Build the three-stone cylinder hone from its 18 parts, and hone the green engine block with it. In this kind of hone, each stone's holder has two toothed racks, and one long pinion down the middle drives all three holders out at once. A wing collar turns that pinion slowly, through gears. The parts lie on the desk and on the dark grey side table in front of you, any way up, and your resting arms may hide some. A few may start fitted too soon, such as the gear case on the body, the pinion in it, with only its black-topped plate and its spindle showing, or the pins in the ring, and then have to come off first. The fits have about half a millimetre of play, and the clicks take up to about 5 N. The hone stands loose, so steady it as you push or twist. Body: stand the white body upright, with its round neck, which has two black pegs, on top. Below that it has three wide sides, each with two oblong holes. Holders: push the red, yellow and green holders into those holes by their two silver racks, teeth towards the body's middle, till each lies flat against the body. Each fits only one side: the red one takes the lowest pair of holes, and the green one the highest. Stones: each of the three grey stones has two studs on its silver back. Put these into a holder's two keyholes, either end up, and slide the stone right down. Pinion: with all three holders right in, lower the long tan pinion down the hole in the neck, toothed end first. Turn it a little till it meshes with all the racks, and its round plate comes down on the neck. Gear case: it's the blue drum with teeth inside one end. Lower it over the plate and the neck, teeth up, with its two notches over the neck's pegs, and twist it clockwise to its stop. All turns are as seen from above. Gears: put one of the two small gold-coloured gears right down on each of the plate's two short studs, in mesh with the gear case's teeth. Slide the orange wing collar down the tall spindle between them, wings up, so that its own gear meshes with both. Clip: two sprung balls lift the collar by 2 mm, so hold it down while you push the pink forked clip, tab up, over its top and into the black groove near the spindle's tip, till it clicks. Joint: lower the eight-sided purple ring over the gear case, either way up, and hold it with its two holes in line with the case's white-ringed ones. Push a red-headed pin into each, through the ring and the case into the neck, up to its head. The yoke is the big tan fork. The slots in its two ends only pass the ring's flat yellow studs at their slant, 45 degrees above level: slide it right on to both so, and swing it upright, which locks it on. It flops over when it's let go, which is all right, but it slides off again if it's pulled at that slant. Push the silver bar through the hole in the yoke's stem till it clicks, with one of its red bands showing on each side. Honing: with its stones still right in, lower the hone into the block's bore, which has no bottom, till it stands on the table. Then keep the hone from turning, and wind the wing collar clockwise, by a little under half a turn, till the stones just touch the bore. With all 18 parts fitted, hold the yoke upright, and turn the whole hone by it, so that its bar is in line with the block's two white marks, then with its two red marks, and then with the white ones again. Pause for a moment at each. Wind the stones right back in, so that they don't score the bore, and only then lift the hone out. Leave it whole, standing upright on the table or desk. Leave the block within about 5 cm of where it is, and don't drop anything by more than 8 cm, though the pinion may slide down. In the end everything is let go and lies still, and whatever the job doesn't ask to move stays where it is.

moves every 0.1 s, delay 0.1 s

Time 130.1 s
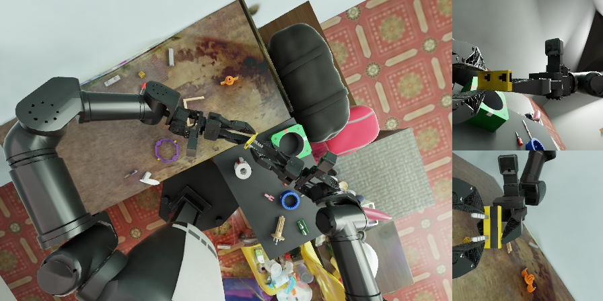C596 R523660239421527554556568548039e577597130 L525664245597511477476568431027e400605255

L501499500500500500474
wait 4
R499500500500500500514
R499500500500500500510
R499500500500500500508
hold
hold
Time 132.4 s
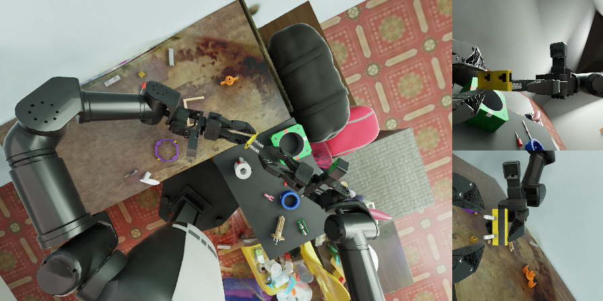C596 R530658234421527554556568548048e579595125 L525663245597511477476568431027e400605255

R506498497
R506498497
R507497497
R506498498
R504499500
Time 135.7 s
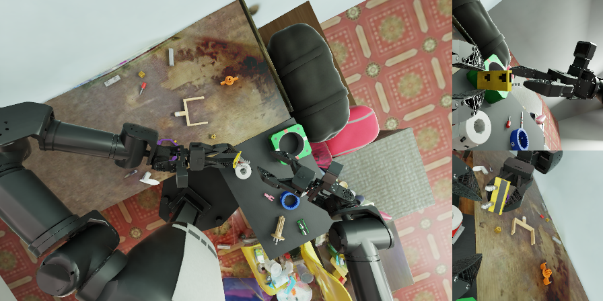C596 R530661227424549543565552555077e578586125 L511664228597525498488540409027e376603244

R494504494499496493500 L491499488494496503490
R494504495499496493500 L491498488494495502490
R493504495500496493500 L491499489494495503490
R494504494499496493500 L491499487494496503490
R494504493499496494500 L491498489494495503490
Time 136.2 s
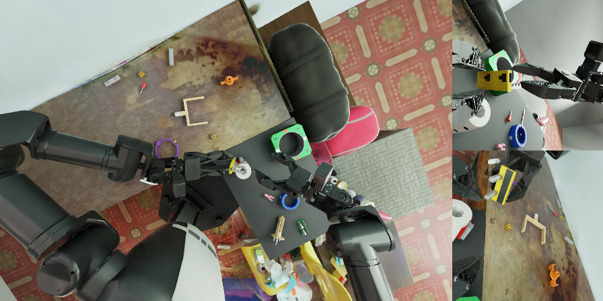C596 R528663224429559538568544558077e578583125 L507664223595531504494530405027e372603240

R494504495500496493500 L491501488494495503490
R494505494499495493500 L491501488495495503490
R493504494499495493500 L491503488494496503490
R494504494499496493500 L491502487494496503490
R494504494499496494500 L492503490495496503490
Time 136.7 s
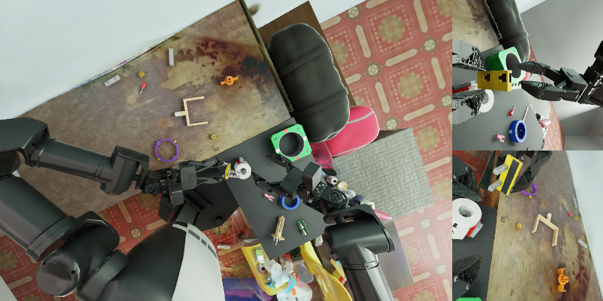C596 R527666222434568533569536563077e577579127 L502665217593537509501521402027e369603238

R495503495500496494500 L494506490496497502490
R495504494500496493500 L494510493496497502490
R494504494499496494500 L494512491496497502490
R494504494499496494500 L494512492496497502490
R495504495500496493500 L494513490496498502490
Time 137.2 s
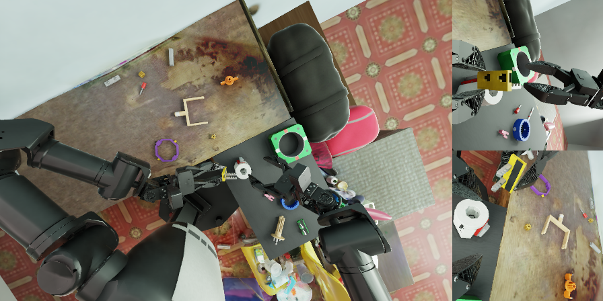C596 R525667219440575528568529567077e575575129 L499669213591541512507514401027e370604239

R495503495500497495500 L495510493497498502490
R496503495499498496500 L497512494497499501490
R497504495499497496500 L498513496498498501490
R495503496500497495500 L496516496498498502490
R495503496499497495500 L497514494
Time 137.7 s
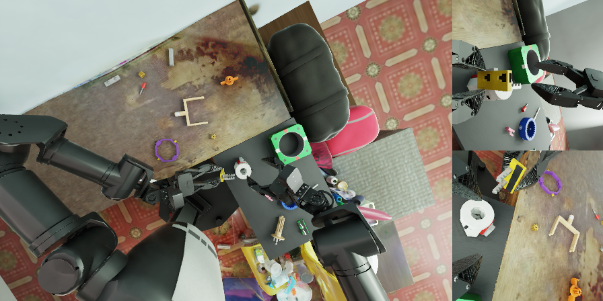C596 R524669217446580526568523570077e574572130 L497675211589543514511510401027e375606242

R495502495499497496500 L497515496498499501490
R496502496500497496500 L497516496498499501490
R496503495500497495500 L497516495498499502490
R496503496499497496500 L497513496
R496503496499497496500 L498512496498499501490
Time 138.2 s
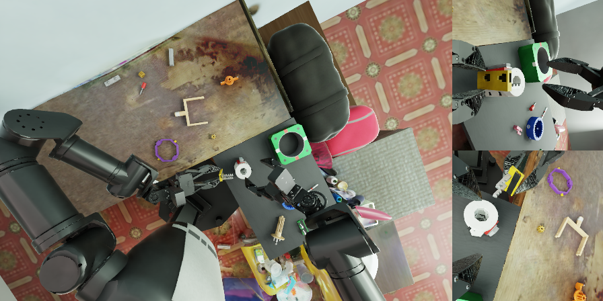C596 R523670216452585523566518572077e572570132 L496682209588546514513507401028e381609246

R497503496500497495500 L497514497
R496503495500497495500 L497515496498499501490
R495504495499497495500 L498515496
R496504495499497495500 L499514496498499501490
R496502495500497496500 L499513497
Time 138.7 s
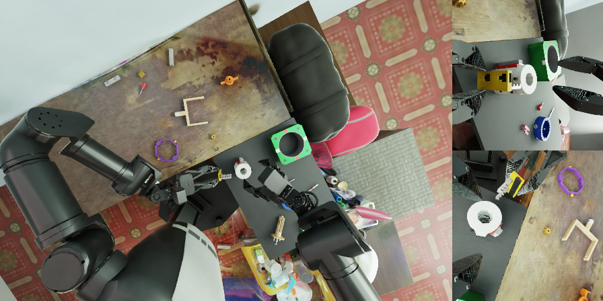C596 R522672214458589520565513575077e570567134 L494689207587547515515504401028e386612248

R496502496500498496500 L499511497499499501490
R496503496499498496500 L499510498499498501490
R496501497 L500505498
R496501498500498498500 L500506499
R496502497500498497500 L501506499499500500490
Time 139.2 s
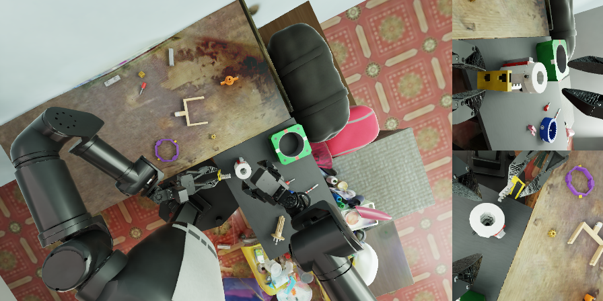C596 R521673213463591518563510577077e569565136 L493694206586549516517503401028e390616249

R495502496500497496500 L501507499
R496501497500497496500 L501506499499499500490
R496501498500498497500 L501506499
R497501498500498497500 L501505499
R496501497500498498500 L501505500499499500490
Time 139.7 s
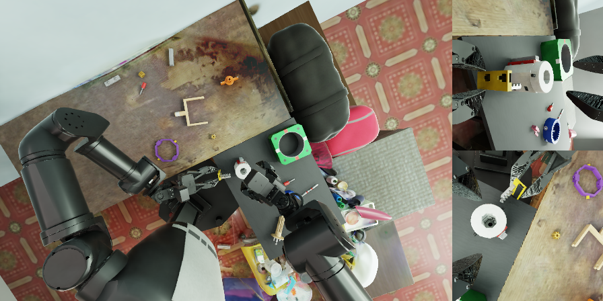C596 R521674212468593517561506579077e567564138 L493698205585550516518501402028e392618249

R496501498500498498500 L501504500
R497501498 L501503500
R497501498500498498500 L501503500
R497501498 L501503500
R496500498500499498500 L502502500
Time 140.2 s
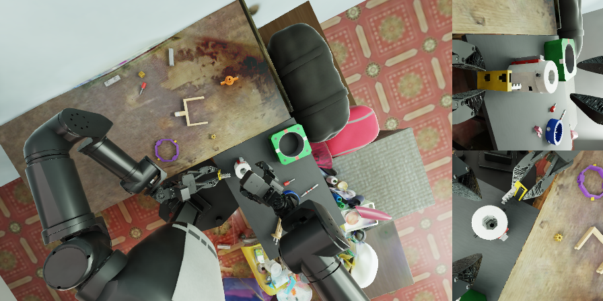C596 R520674211471594517560505580077e566563139 L493700205585550516518501402028e394620249

R497500498 L502502501499500500490
R496500498499498499500 L501501501
R498501498499498498500 L501501500
Re501503501
R498500500e501503501 L502500501
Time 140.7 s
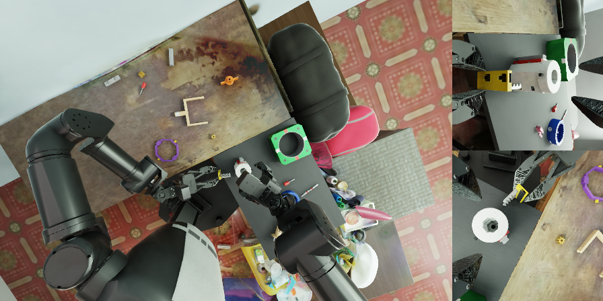C596 R520675210473595515559503581077e565562140 L493701204585551516518500402028e394620249

R495501499500499499500 L503499502
R496502497500498498500 L504499501
R498502497500498497500 L504499501
R499502497500499497500 L504499502
R498502497500498497500 L504500502
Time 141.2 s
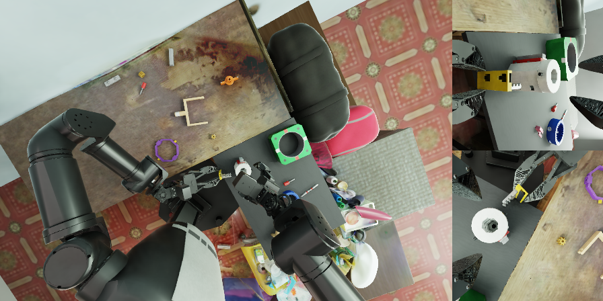C596 R519675210476596515557501582077e564562141 L494702204585551516518500402028e395621249

R498501497500498497500 L504499501
R498500498 L503499501
R498499499 L502499501
L502499502
L501499502
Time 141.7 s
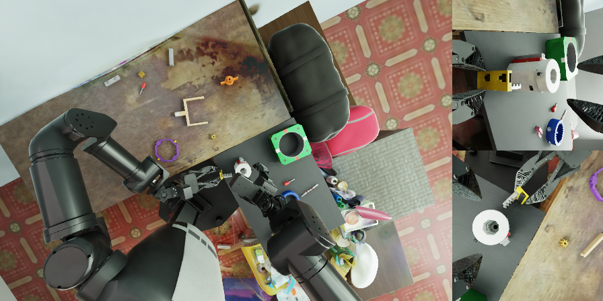C596 R519675209479597515556500583077e563561142 L495702205585550516518500402028e396621249

L501499501
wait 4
R498509502
R496517504
R496520504
R498518503
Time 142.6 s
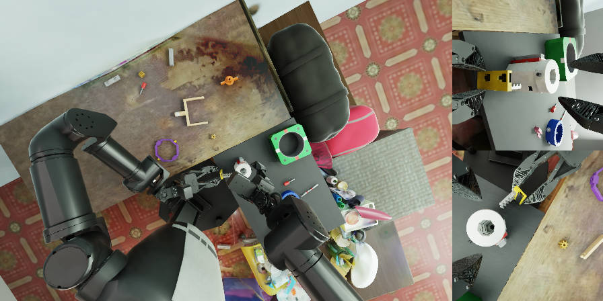C596 R517679210479597515556499583077e563563144 L495701205585550516518500402028e396621249

R499514502
R500511502e505514503
R500509502e505514502
R498507503
R499506503
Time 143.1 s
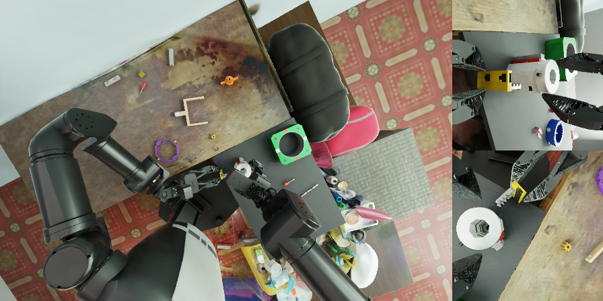C596 R516685210479597514556500583077e564569147 L495701205585550516518500402028e396621249

R500503502501501500460
R501501501500501500460
R500501500500501501460
R500501500500500501460
R501501500500500500460
